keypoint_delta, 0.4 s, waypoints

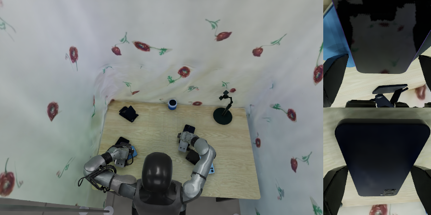R 177 1167 429, 16 94 31, -93 3 38, 70. L -215 1169 349, -14 90 41, -96 -23 17, 82. Camera 1206, 1 87 48, 100 -1 0

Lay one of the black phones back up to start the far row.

R506509507436502541505496481 L500500500
